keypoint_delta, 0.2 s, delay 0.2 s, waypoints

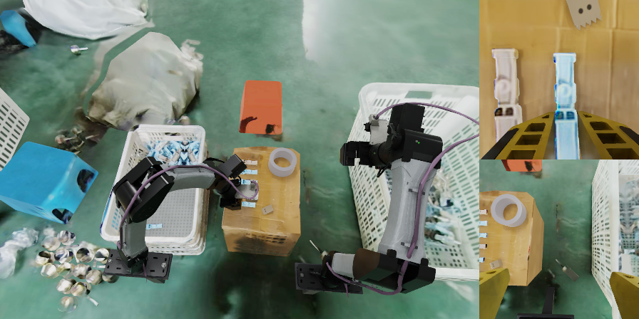R 360 642 404, 3 89 46, 100 1 -7, 94. L 10 939 390, 41 91 -7, -7 -4 -100, 18. Camera 1252, 1 85 53, 100 -1 0

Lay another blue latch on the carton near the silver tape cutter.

R500500500 L503500499503501527500498491
